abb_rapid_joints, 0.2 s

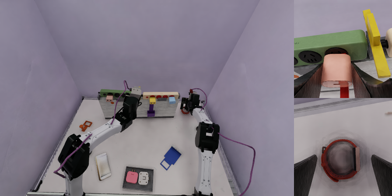R joints -6 144 120 -13 2 1, 651 -388 56, 78 -13 -61, -17 -99 -1, 86. L joints -35 113 91 13 -40 11, 528 74 273, 99 8 -12, 5 -96 -26, 43. Camera -46 -24 880, 69 -1 -72, 1 -100 3
T_ROB_R: MoveAbsJ [-6.3,144.3,119.6,-13.2,2.2,1.1], vmax, fine, tool0;
T_ROB_R: g_MoveTo 86.0;
T_ROB_L: MoveAbsJ [-35.3,112.7,90.8,13.0,-40.1,10.6], vmax, fine, tool0;
T_ROB_L: g_MoveTo 43.1;

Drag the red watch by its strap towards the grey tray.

T_ROB_R: g_MoveTo 86.7;
T_ROB_L: MoveAbsJ [-35.2,113.9,90.0,14.5,-40.2,11.8], vmax, fine, tool0;
T_ROB_L: g_MoveTo 0.0;
